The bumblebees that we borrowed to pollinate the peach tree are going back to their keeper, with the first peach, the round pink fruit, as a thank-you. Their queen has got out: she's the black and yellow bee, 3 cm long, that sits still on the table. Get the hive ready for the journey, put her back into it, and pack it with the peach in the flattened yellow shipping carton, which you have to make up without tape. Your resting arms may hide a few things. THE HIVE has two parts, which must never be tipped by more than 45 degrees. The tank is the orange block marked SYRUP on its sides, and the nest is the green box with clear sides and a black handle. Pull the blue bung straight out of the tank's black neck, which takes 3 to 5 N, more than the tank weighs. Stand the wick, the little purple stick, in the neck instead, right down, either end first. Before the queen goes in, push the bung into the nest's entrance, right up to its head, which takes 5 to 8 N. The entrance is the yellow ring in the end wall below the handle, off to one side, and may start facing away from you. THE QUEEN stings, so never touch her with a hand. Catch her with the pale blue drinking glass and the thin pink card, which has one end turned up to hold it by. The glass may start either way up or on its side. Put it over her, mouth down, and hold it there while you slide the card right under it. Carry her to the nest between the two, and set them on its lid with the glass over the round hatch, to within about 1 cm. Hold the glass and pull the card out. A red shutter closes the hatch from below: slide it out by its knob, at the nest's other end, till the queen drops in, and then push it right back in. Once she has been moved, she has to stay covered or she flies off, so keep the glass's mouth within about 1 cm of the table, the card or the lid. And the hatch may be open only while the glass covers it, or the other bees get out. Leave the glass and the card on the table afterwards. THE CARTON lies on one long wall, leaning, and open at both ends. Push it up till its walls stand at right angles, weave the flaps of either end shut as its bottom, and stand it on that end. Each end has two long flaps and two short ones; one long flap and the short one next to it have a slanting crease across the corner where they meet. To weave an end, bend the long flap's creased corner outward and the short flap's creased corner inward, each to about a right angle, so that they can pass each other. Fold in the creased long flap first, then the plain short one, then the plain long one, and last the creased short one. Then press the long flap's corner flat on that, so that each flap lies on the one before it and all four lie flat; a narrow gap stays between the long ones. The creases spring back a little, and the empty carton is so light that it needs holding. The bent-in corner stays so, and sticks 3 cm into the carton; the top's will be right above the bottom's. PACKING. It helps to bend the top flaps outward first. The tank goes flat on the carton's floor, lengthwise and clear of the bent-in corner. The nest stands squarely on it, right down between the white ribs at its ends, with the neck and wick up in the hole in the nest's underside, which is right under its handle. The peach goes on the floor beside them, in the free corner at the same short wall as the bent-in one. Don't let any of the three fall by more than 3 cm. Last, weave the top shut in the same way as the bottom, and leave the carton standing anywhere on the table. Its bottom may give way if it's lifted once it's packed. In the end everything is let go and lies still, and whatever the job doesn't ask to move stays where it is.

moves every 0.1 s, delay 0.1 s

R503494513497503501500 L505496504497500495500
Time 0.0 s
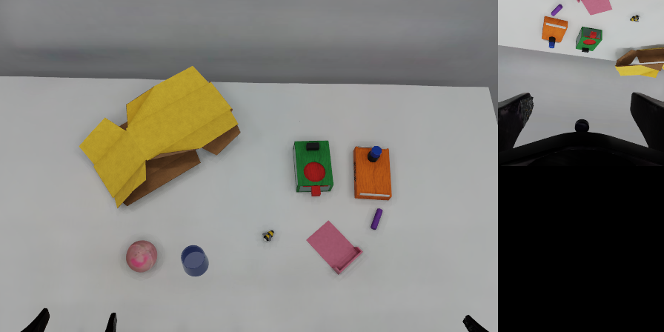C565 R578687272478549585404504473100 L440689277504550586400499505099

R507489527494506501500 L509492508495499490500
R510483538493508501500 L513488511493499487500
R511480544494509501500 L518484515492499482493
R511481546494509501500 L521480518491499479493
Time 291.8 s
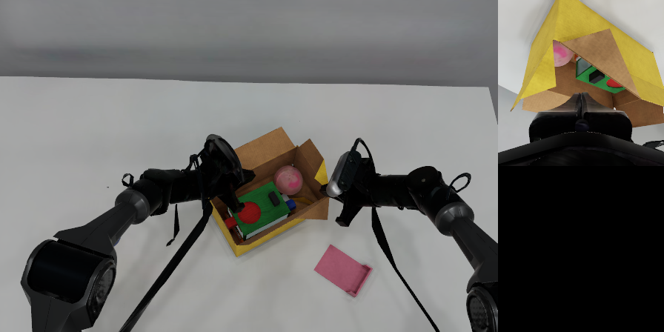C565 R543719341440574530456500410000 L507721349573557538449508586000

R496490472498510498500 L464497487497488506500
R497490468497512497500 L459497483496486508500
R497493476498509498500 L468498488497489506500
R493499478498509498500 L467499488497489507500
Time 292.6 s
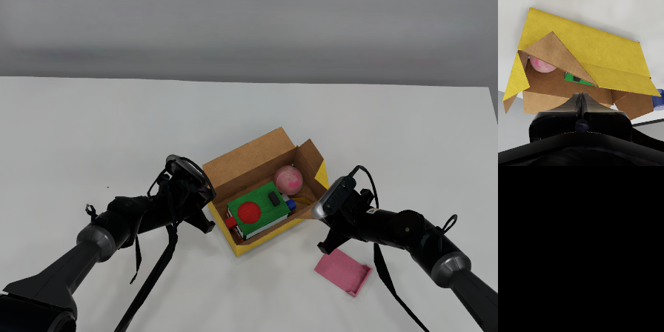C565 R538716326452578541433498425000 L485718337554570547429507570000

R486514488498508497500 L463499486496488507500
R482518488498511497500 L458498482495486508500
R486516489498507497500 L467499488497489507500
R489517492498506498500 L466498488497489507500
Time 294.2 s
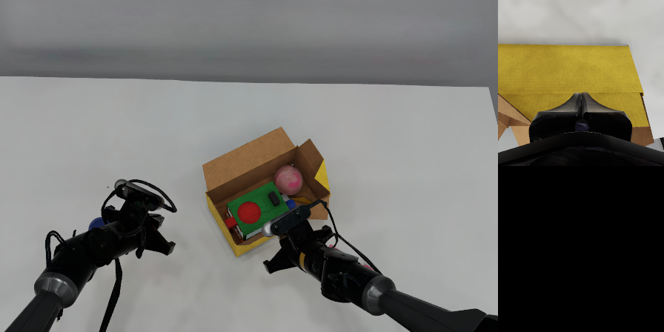C565 R521731320468581549414497449000 L463717324530582549413502550000

R494501508500502496500 L499499502
R494495514501500496500
R493492517500500496500
R492494521500499496500
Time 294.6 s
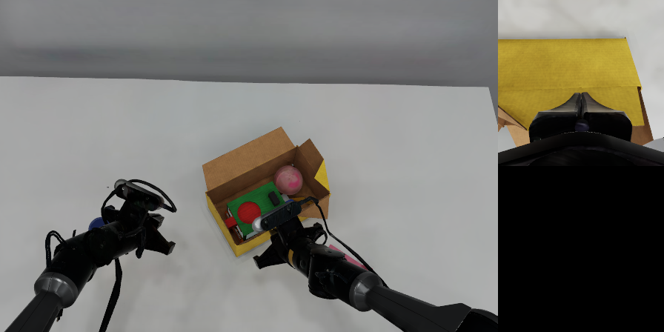C565 R518730323470581550413498451000 L463717324529582549413501550000

R491495523500499497500
R491502524501499497500
R490507523501499497500
R492512520
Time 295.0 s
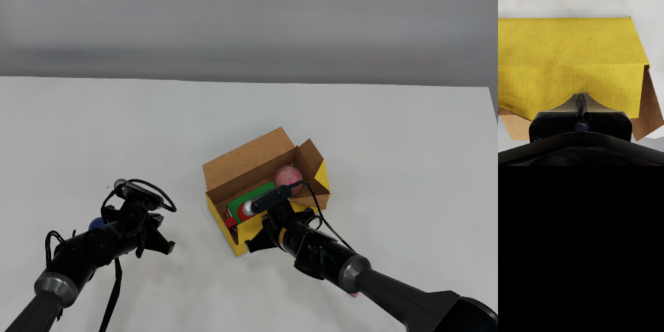C565 R514728330471581550413499451000 L462717325529582549413501550000

R494514517
R497515513
R499511508
R500510506
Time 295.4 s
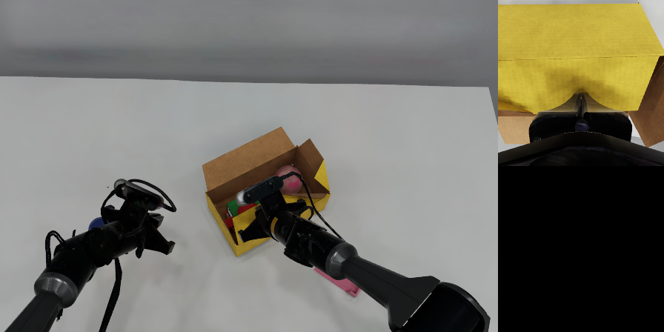C565 R511732335471582550413499451000 L462717325529582549413501550000

R500511505
R500512505
R500512505
R500512505
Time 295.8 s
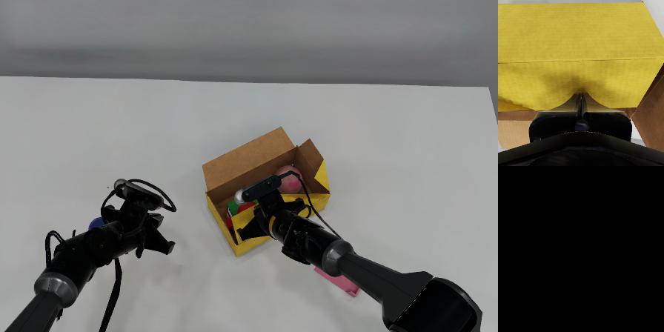C565 R511734337471582550413499451000 L462717325529582549413501550000

R500513505
R501511503
R501508502
R502506501
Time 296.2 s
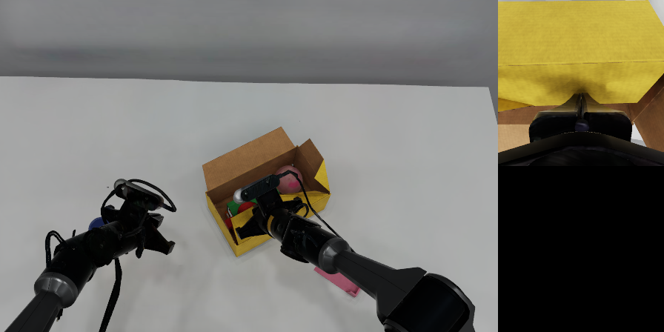C565 R510736338471581550413499451000 L462717325529582549413501550000

R502506500
R503506500
R503506500
R503505500
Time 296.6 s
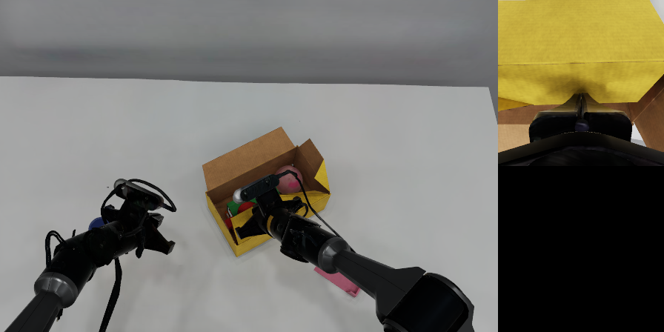C565 R510736338471581550413500451000 L462717325529582549413501550000

R502504499
R503503499
R502503499
R502502499
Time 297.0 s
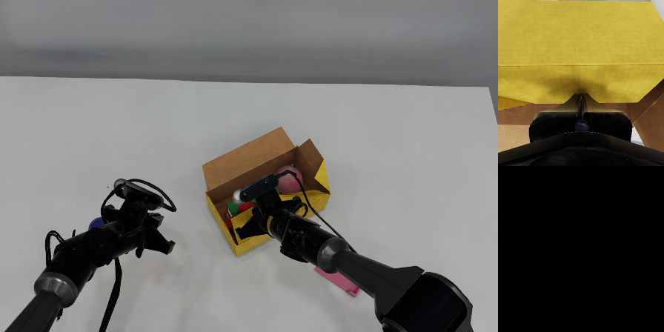C565 R510737338471581550413500450000 L462717325529582549413501550000

R502502499
R502502499
R502502499
R502501499
R502501499
R501501499
R501501499
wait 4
R503493499 L513507502500506500500
R505485499500499500500 L527513505500511500500
R506479499 L536518506500515500500
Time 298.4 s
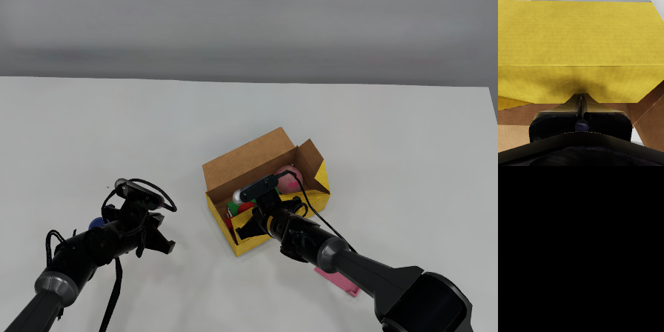C565 R511737338472582550414501450000 L465718326531582548415501553000

R509475503501496501500 L542520506500517500500
R510473508502494503500 L543521506500517500500
R511472511503493503500 L542520506500517499500
R516470514503491503500 L542518508499515499500
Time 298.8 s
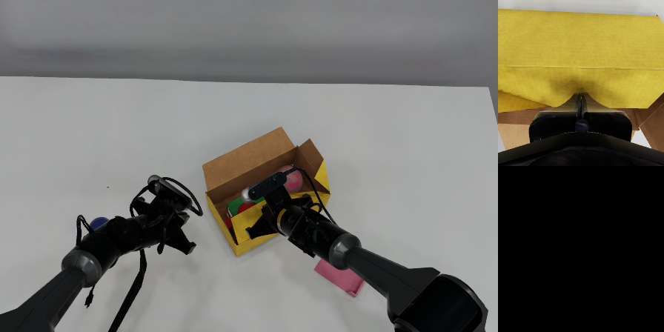C565 R516734338473584546415502447000 L476724328538582543425500566000

R519468516504489503500 L543515510499513499500
R512473512504492503500 L531509507499508500500
R515471514504491503500 L525505506499505500500
R521469516504490503500 L522501506
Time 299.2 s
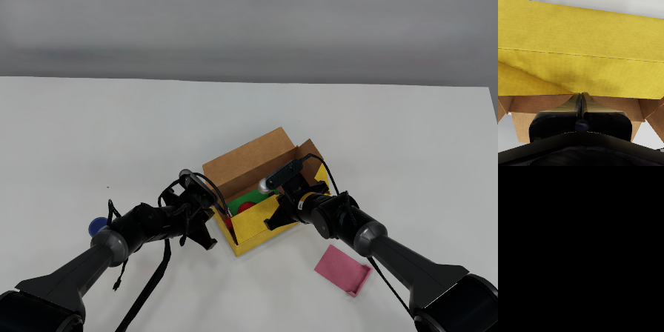C565 R523729341468585542421501439000 L488728332544581538435500576000

R520469516504489503500 L519501505
R523467520505488503500 L518503505
R525467522506487503500 L518506505
R529467523506486503500 L519507506
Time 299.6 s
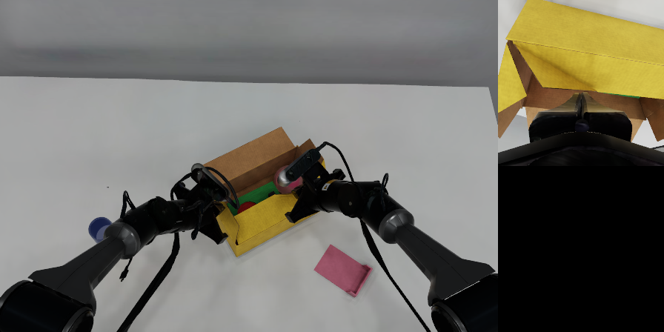C565 R532726344463585537428498431000 L492728334544581537435500576000

R532469524506485503500 L519510506
R532472525506485502500 L518512505
R531477523506486501500 L516514504
R521484517504490501500 L512511502
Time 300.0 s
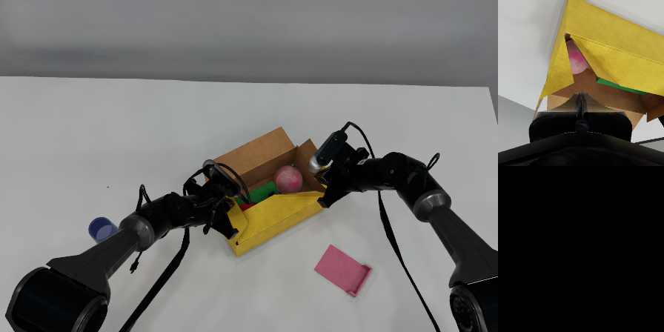C565 R543719350456584532440498420000 L497730337544582537436500576000

R517487514504491501500 L510511500
R515487514504492501500 L509511499
R514487514504492501500 L508511499
R513488514504494501500 L508510498
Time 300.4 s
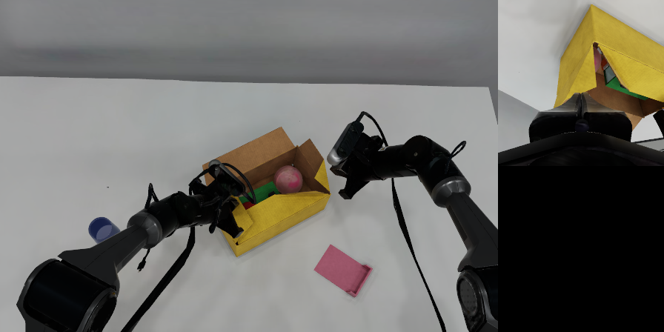C565 R551718354453584528448499414000 L499733338544582537435500576000

R510488512504495501500 L507509498
R507488511504496501500 L507508498
R506488510504496501500 L506508497
R506489510504497501500 L506509497
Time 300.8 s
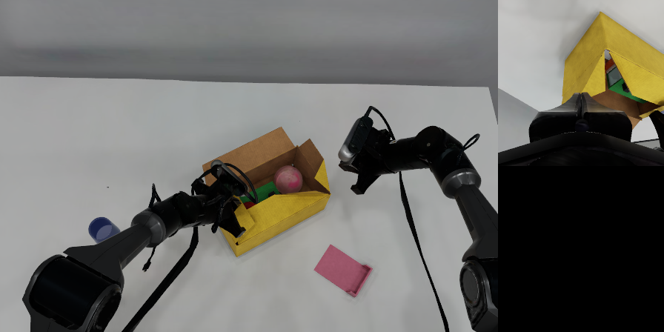C565 R555717356451583525454499411000 L500734339544581538435500576000

R506489510504497501500 L506509496
R506489511504497501500 L506509496
R503489509504498501500 L505508496
R501489508504499501500 L505507495
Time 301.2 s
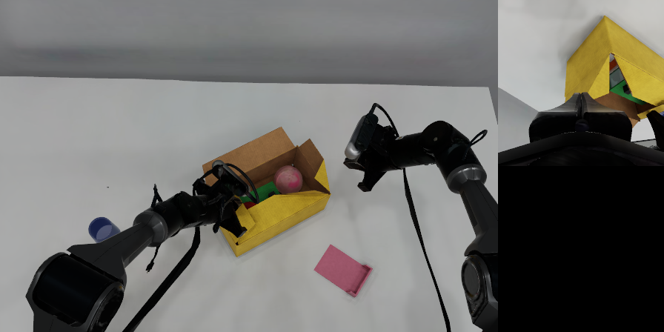C565 R557717357450583523457499410000 L501735339544581538435500576000

R499490507503500501500 L504506495
R498490507504500501500 L504506495
R498490507504500501500 L504506495
R499490507504500501500 L504505495
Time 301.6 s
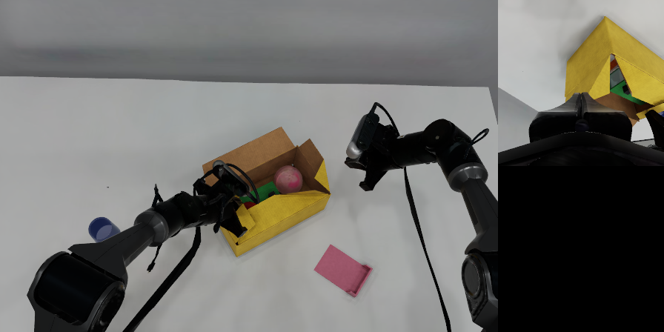C565 R557717357449583523457498410000 L501736339544581538435500576000

R499490507503501501500 L503504495
R499493505 L501502497
R499496502 L500501498
R500498501 L500501498
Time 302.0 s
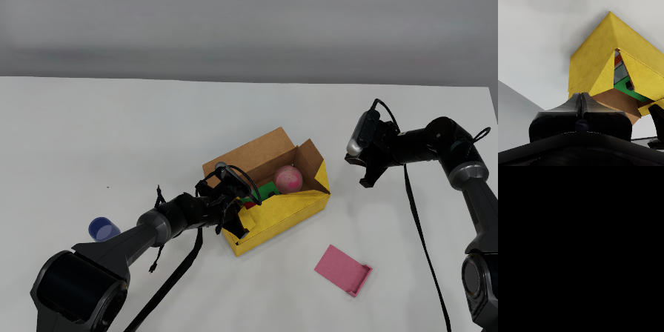C565 R557716358449582524457500410000 L502736339544582537435500576000

R500498501
R500498501 L500501498
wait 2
L496489500
L493477502
L483465518498500501500
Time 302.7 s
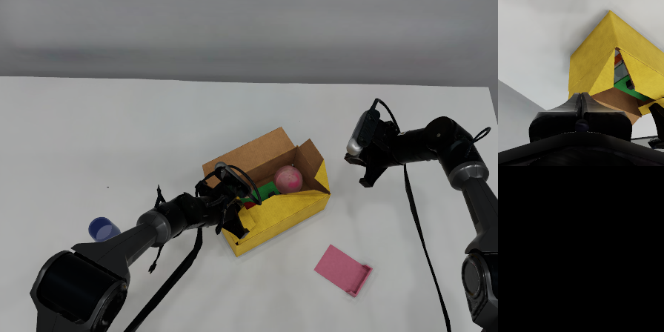C565 R557715359449582525457500410000 L501736337544583535435502576000

L474455536499500503500
L466450550499498504500
L463450551499498505500
L467462547498498505500
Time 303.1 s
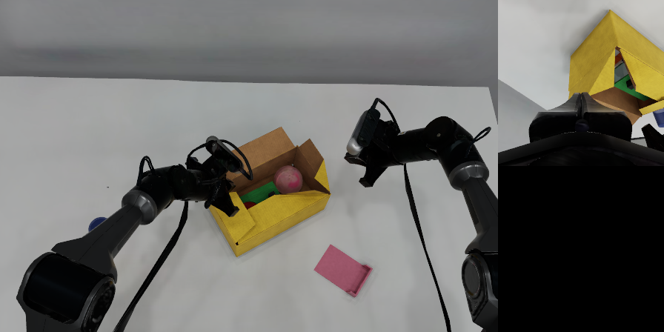C565 R557715359449582525457500410000 L494722350542585533436502577000

L471475542497499505500
L476485533497499504500
L484503529498499503500
L490518528
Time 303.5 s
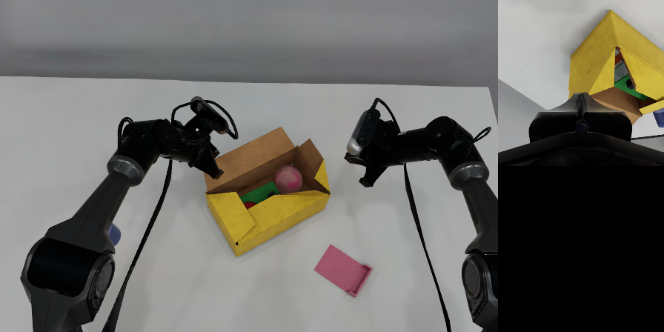C565 R557715359449582525457500410000 L488717361539587530436502577000

L493521523
L496526520
L499527521503499501500
L501530524504498501500
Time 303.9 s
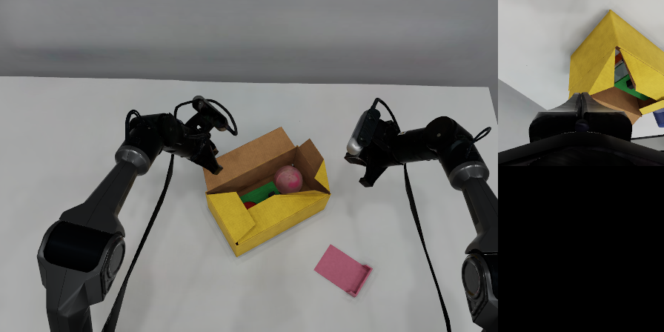C565 R557715359449582525457500410000 L487729366537589526436504577000

L501519520504498500500
L502511517504498499500
L503505515504499499500
L507500510504499499500
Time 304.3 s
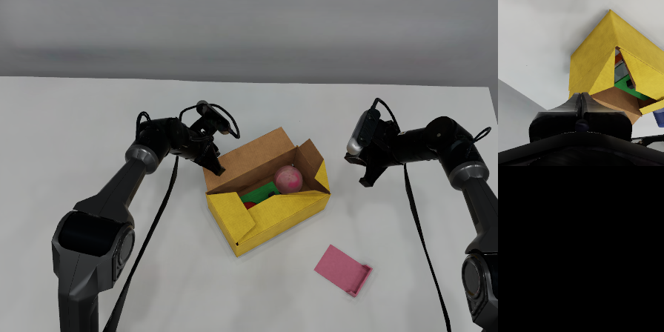C565 R557715359449582525457500410000 L488737370536589527435503576000

L511495506503499499500
L516486501503499499500
L521481497
L522477492
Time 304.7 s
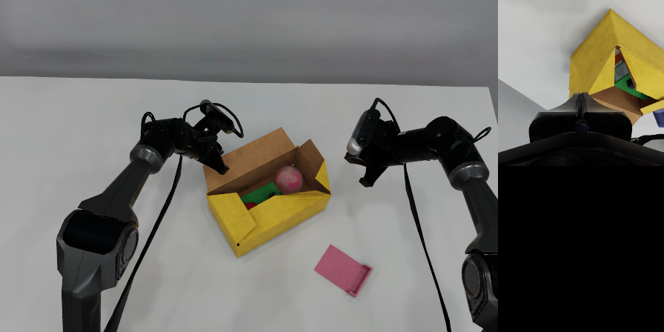C565 R557715359449582525457500410000 L491737370536589528435502576000

L523473489
L521474484
L519478480
L518484477
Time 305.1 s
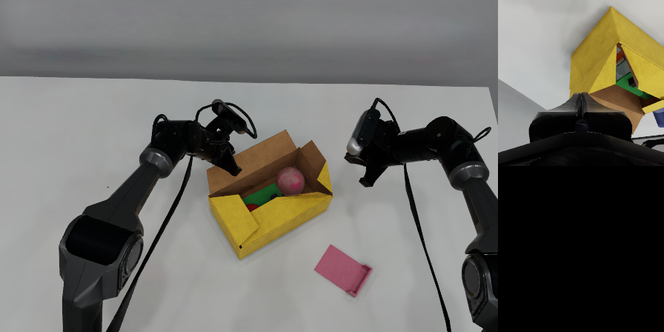C565 R557715359449582525457500410000 L497731367536588530435501576000

L518488476
L517493476
L515494478
L513497480
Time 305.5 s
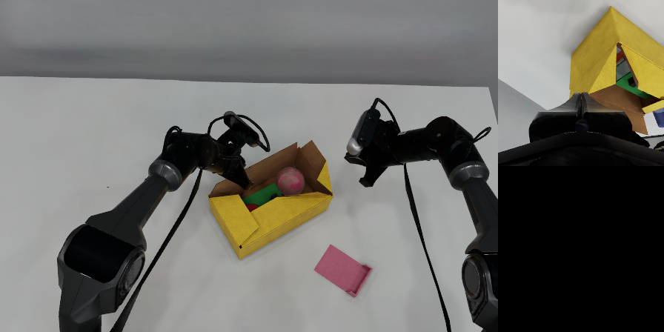C565 R557715359449582525457500410000 L503729357536589527436502576000

L512500482
L508497490503499499500
L508500492
L508503491
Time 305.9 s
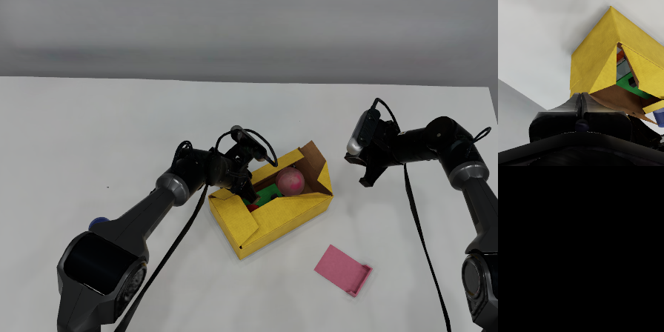C565 R557715359449582525457500410000 L506731352535589529435501576000

L508505490
L507502492
L506502494
L504502496
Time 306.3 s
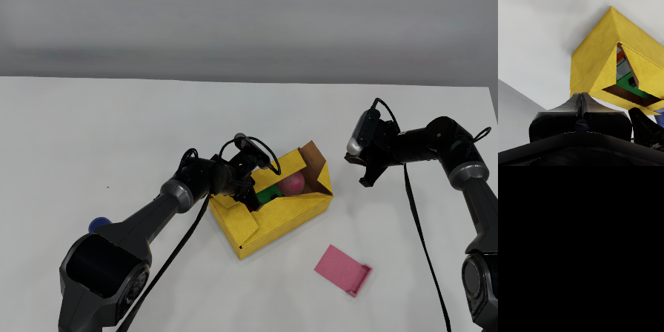C565 R557715359449582525457500410000 L507734350535589529436500576000

L504503497
L503504497
L504506496
L504508495
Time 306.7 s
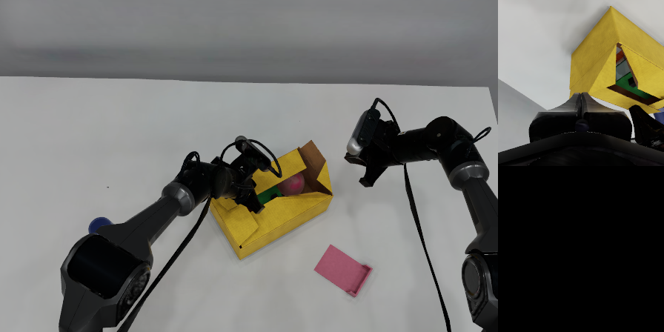C565 R557715359449582525457500410000 L508735349536588530435500576000

L504507495
L503506496
L502505496
L501505496
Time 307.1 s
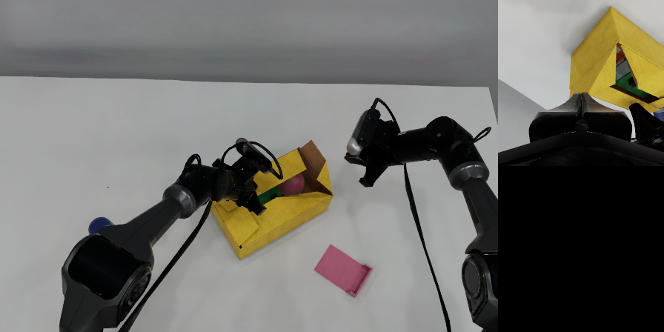C565 R557715359449582525457500410000 L509735349536588531435500576000

L501504496
L501504496
L501504497
L500504497
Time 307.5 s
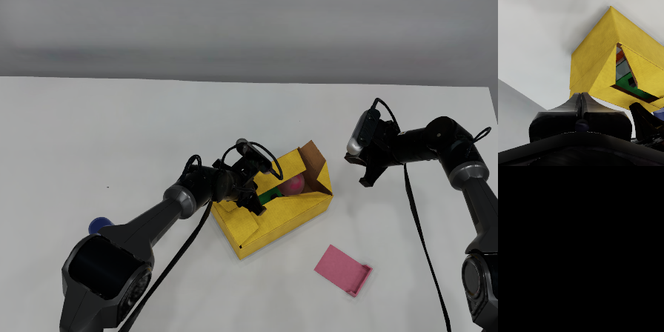C565 R557715359449582525457500410000 L509736348536588531435500576000

L500503498
hold
hold
hold
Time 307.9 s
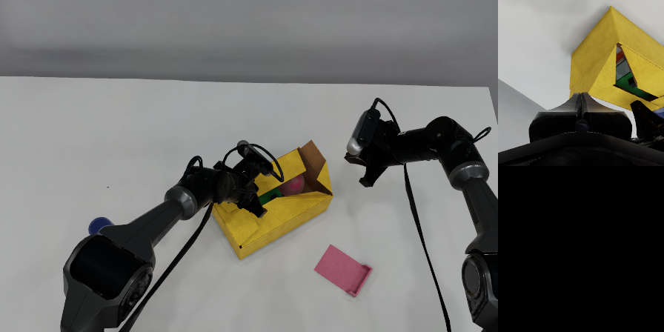C565 R557715359449582525457500410000 L509737348536588530435501576000

R504493505500499500500 L494486497
R509486510 L489473493
R509490508 L490474494
R507502503 L482468495502497499500
R503512501497499499500 L474464496505494497500
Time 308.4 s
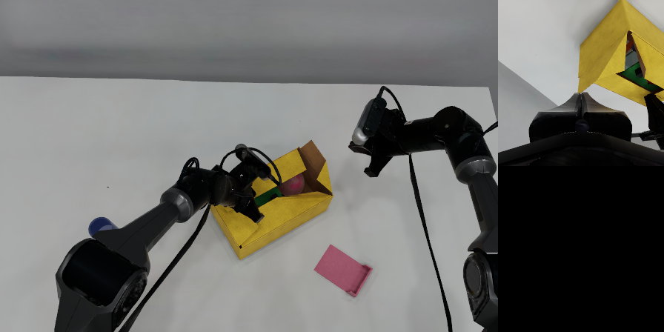C565 R558709362448581528457504410000 L507734343535590526436503577000

R501514501497499499500 L469463494505493497500
R493523506497499499500 L465468495506492497500
R485533511497499500500 L464472496507491497500
R481541515 L463476495507490496500
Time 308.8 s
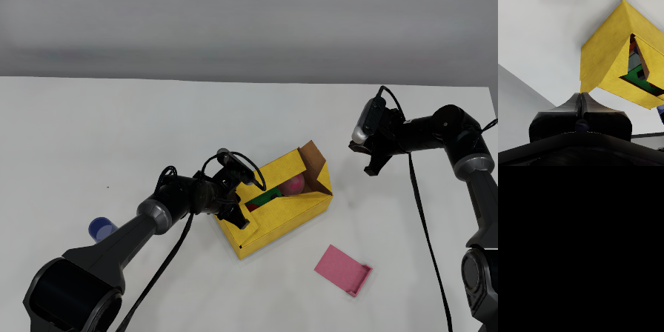C565 R558712363448582526458502410000 L498728337534590528432503574000

R484533512 L473478501507491496500
R484531514 L472479502508491496500
R481531516 L467478500509490496500
R480534518 L464478497509490496500
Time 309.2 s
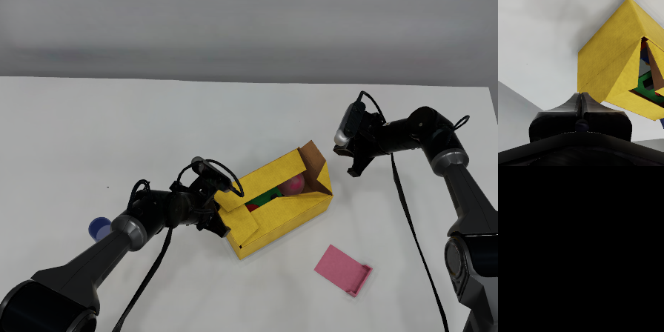C565 R552722367448582523459500409000 L488726333533589532427503568000

R485527512 L460478497509489496500
R488518505 L459478496509489496500
R492509502 L460479497509489497500
R490504498 L460479496508489497500
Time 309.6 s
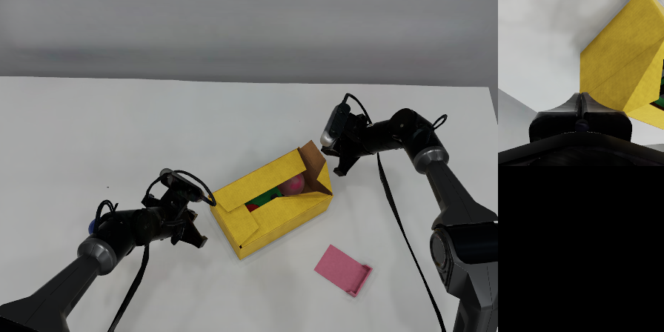C565 R547729370448582523460500409000 L477723327532587538420503560000

R486502494 L459480495508489497500
R484501491 L460480495508489497500
R480499487 L473483499507492498500
R478498486 L485485504506496499500
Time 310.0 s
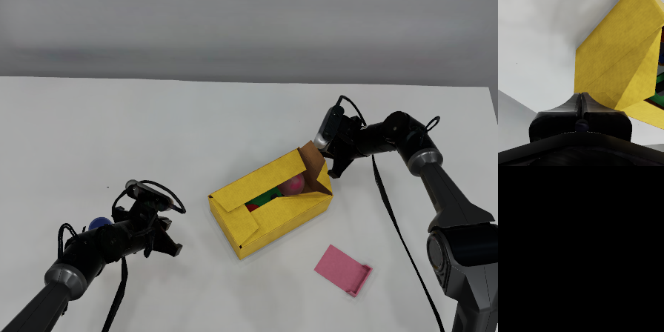C565 R543729368449583524459501409000 L464720323530584545414503551000

R476503486 L493487507506498500500
R474508485 L495488507505498500500
R481508489 L496488507505498500500
R484511491 L496488508505498499500
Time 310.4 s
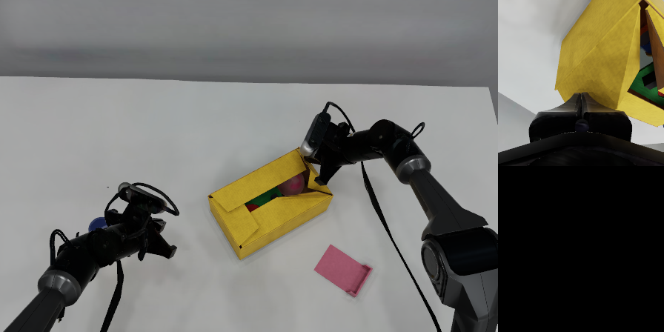C565 R537729364449582524459501409000 L463720323530584546414503551000

R487513492 L496490507504498500500
R488515492 L497492506503499500500
R491512494 L498494505
R493513494 L499496504
